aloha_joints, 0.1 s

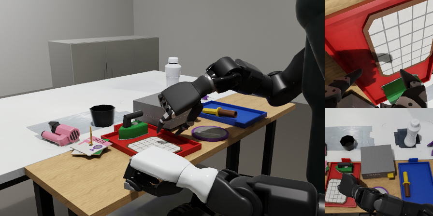R joints -47 3 56 -1 -78 -3 52, 375 171 35, 39 18 -90, 29 91 31, 54, tips 22 60 204, 18 131 202, 3 69 135, -20 76 137, -43 84 138. L joints 29 11 16 -23 79 3 18, 254 395 31, 79 8 -61, 57 24 78, 16, tips 7 93 183, 9 132 180, 20 97 133, 42 104 129, 65 111 125. Camera -164 746 349, 67 -68 -29, -72 -70 0
[0.514, 0.201, 0.276, -0.404, 1.373, 0.056, 0.308, 0.19, 0.007, 0.093, 0.183, 0.009, 0.132, 0.180, 0.020, 0.097, 0.133, 0.042, 0.104, 0.129, 0.065, 0.111, 0.125, -0.828, 0.050, 0.976, -0.010, -1.361, -0.059, 0.914, 0.57, 0.022, 0.060, 0.204, 0.018, 0.131, 0.202, 0.003, 0.069, 0.135, -0.020, 0.076, 0.137, -0.043, 0.084, 0.138]

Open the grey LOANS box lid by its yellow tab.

[0.514, 0.201, 0.276, -0.404, 1.373, 0.056, 0.308, 0.23, 0.007, 0.094, 0.183, 0.009, 0.132, 0.180, 0.020, 0.097, 0.133, 0.042, 0.104, 0.129, 0.065, 0.111, 0.125, -0.829, 0.048, 0.972, -0.017, -1.363, -0.053, 0.919, 0.59, 0.022, 0.060, 0.204, 0.018, 0.131, 0.202, 0.003, 0.069, 0.135, -0.020, 0.076, 0.137, -0.043, 0.084, 0.138]
